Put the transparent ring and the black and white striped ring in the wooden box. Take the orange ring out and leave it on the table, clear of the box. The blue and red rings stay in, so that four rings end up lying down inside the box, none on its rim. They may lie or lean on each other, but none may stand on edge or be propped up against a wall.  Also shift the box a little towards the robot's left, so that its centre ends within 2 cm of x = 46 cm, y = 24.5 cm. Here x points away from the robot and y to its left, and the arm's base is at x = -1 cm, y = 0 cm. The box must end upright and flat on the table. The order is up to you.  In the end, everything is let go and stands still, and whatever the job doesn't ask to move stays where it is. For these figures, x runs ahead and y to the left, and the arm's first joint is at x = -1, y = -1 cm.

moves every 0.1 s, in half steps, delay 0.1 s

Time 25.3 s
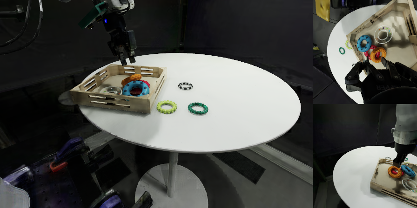C532 R474548399527593476428537559051e427430311

R520518514494496500500
R516518513
R513516510
R511516508
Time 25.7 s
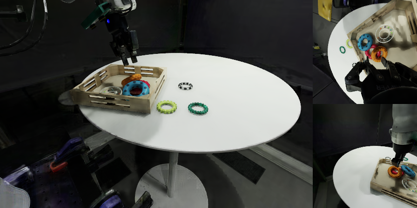C532 R475548400528593474428538558051e428431313

R510516510
R509514508
R507512507
R503506506
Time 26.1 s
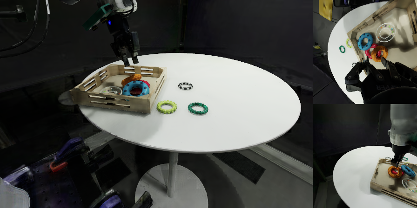C532 R476549401528592473427538557051e429431315

R500502503
R497498503
R496496501
R497496500
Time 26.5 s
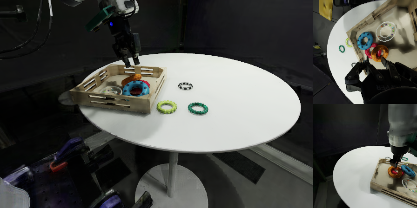C532 R477550401528592473427538557051e430432316

hold
R500498497
R500498497
R499498496
R499498496
R499498496
R499498496
R499498496
R499498496
R499498496
R499500496
R499500496
R499502496
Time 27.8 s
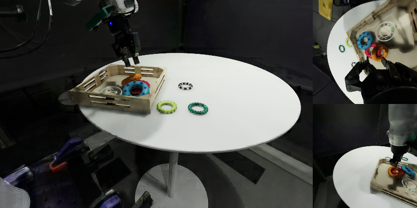C532 R476550402528592473427538557051e429432316

hold
hold
hold
hold
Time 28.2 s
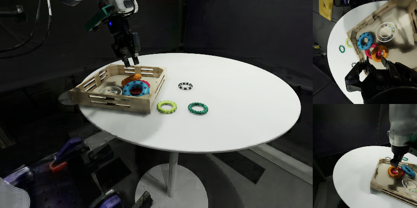C532 R476550401528592473427538557051e429432315

hold
R506520500
R508536497497502500500
R511548497
R510546504
R511546506
R511542506
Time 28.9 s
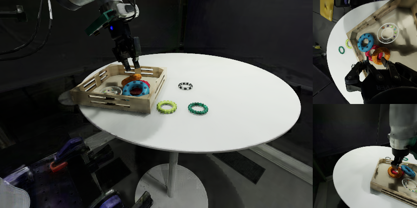C532 R477554399527592472427539556051e430432316

R511540506
R511536506
R511534506
R510532504
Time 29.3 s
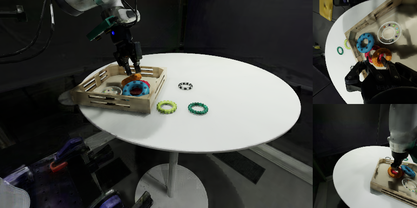C532 R478557398527592471427539556051e431433317

R511532503
R510530501
R509524506
R507520507
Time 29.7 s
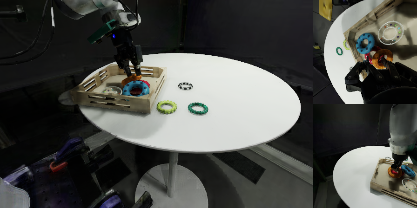C532 R478560397527592471427539556051e431433318

R507516510
R507516510
R507516510
R507516510
R507514510
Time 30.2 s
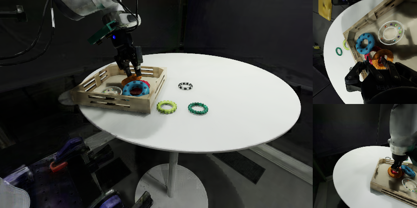C532 R478561397527592472427539556051e432434318

R506510508
R503504508
R501498507
R499496507
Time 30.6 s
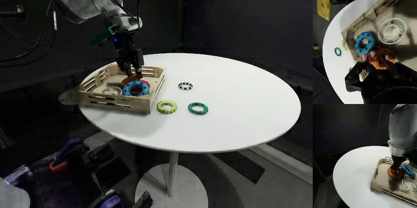C532 R479563397527592472427539557051e432434319

R500496506
R499496501
hold
hold
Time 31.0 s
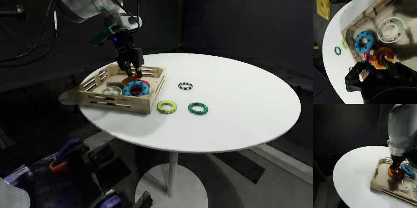C532 R479562398528592473427539557051e432434320

hold
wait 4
R500500497499500499460
R499500499500500500460
R499500499500500500460
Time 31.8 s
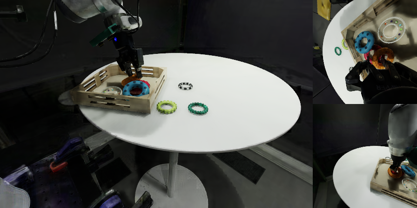C532 R479562398528592472428539557043e432434320

R500500500500500500462
R500500500500500500472
R500500500500500500474
R500500500500500500474
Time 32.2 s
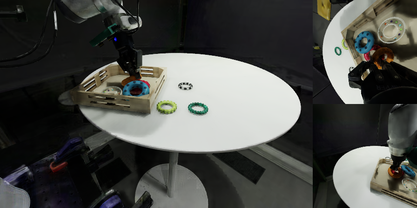C532 R479562398528592472428539557026e432434320

R500500500500500500474
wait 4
R501472499
R501446499503500503490
R531418491507500507490
R558398481513498513490
R580416470514498517490
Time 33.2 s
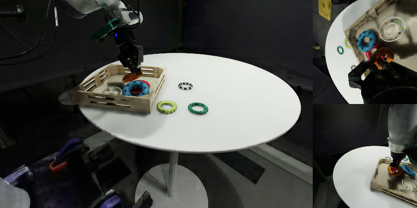C532 R482557399528592473428539558026e432433318

R592444461513498518490
R589472461513498518490
R556492477511496514490
R555500487514496514490
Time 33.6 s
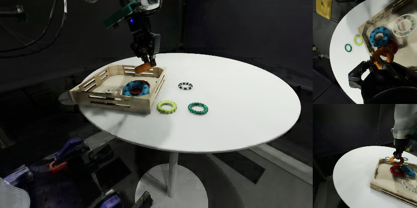C532 R496548393523594476427533560026e433431311

R559500491514494514490
R573500488516494515490
R561500493516496513490
R568502494516496513490
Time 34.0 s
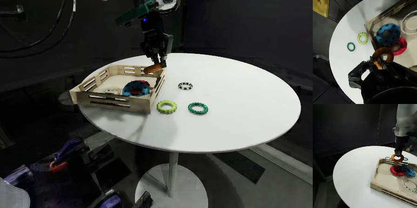C532 R505548389518596479425527561026e436431310

R574504497516496513490
R583504495516496513490
R569504501516496510490
R575506498516496510490
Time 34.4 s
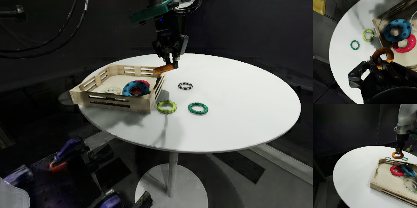C532 R515547385514598483425522562026e439432310

R578506498517496511490
R589504495517496511490
R574502500514496508490
R579502500514496508490
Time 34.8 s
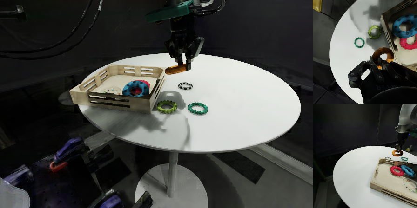C532 R526548382510599487424516563026e443433310

R582504499516496510490
R593504497517496511490
R576504497514496508490
R579512494514496508490
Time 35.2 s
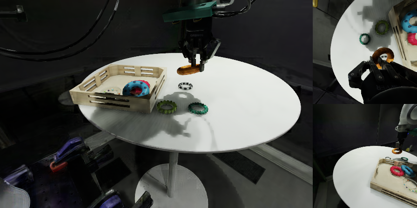C532 R536548380506599492423510563026e448436311

R579522494514496511490
R588528494516496513490
R582550494513496510490
R568562497510496507490
